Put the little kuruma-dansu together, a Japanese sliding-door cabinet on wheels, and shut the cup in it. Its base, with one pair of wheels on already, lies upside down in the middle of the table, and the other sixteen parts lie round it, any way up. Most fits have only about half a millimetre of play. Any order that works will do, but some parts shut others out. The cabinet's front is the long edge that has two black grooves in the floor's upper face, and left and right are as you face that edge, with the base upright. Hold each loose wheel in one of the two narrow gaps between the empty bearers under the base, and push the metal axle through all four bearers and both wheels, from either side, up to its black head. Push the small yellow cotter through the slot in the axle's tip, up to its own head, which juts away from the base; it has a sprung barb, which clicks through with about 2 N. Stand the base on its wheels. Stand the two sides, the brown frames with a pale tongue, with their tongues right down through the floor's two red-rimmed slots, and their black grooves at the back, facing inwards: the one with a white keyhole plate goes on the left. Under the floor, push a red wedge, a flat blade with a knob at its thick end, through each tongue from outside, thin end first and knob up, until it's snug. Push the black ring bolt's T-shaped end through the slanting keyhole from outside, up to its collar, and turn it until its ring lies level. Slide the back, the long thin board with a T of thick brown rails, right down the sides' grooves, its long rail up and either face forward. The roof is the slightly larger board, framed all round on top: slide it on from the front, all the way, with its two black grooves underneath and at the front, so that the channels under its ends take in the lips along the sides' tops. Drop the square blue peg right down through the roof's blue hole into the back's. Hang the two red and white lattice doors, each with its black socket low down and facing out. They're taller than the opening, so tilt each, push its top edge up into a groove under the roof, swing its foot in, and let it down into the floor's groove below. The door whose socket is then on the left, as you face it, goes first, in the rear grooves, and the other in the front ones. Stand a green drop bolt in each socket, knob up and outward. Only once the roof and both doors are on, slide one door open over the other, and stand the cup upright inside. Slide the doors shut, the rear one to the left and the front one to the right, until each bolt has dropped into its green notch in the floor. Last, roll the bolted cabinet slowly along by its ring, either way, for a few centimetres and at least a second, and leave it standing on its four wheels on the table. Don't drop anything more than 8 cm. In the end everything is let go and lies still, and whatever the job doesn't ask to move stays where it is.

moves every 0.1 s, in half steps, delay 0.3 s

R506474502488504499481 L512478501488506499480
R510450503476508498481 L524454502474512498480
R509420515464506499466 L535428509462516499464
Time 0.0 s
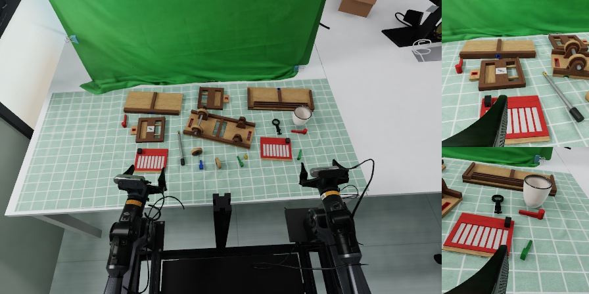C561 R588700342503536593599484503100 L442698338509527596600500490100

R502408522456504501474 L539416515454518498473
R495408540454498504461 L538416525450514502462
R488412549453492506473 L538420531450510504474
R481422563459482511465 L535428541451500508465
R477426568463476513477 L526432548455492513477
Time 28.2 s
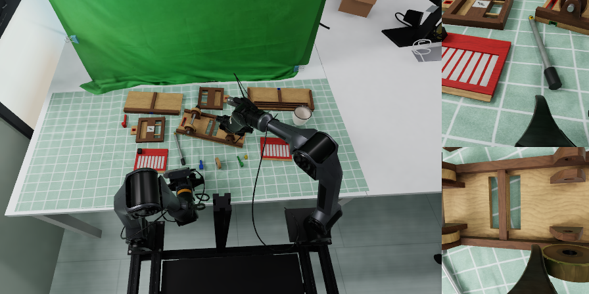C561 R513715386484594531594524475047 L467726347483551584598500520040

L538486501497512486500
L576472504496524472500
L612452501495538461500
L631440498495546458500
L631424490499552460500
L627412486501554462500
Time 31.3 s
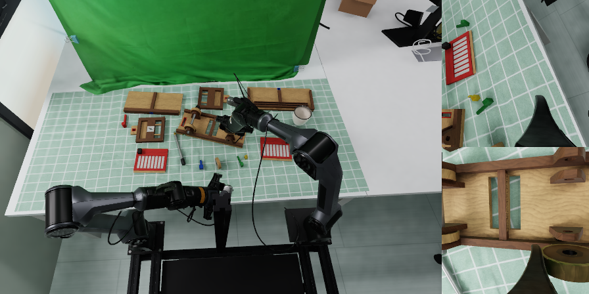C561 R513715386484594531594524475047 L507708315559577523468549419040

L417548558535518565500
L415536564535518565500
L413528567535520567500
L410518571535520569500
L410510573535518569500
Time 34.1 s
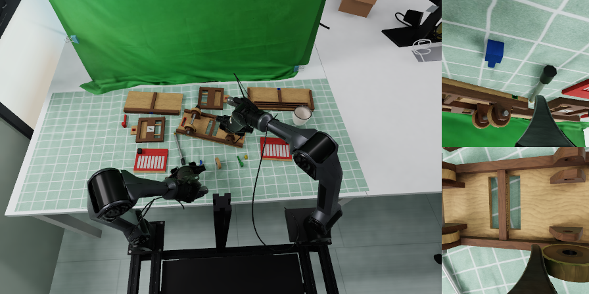C561 R513715386484594531594524475047 L467723351479572567406505466040

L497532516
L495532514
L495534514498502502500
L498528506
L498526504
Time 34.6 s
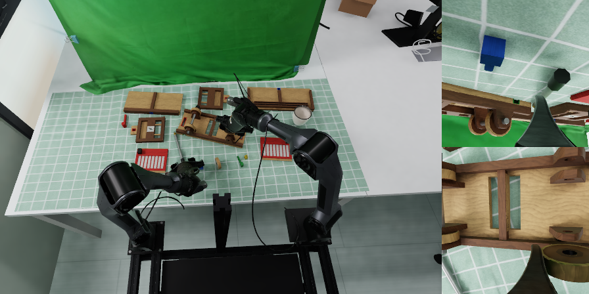C561 R513715386484594531594524475047 L466728357480571567406506466040

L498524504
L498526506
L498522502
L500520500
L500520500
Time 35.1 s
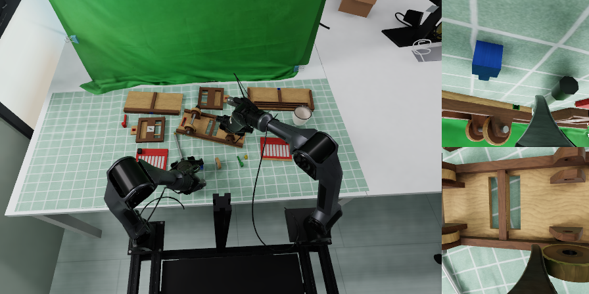C561 R513715386484594531594524475047 L465732360479570568406505466040

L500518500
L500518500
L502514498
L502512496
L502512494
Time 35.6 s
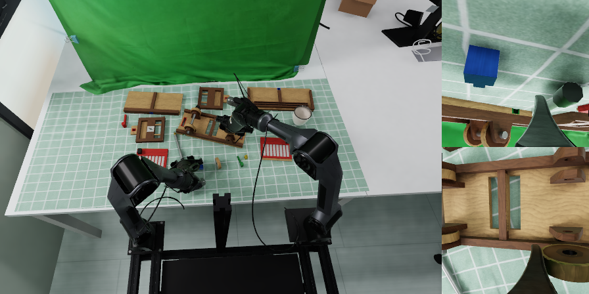C561 R513715386484594531594524475047 L464733362479570568406505466040

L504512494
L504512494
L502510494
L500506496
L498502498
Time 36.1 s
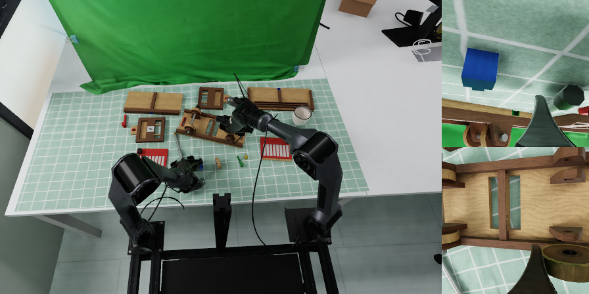C561 R513715386484594531594524475047 L465734362480571567406505466040

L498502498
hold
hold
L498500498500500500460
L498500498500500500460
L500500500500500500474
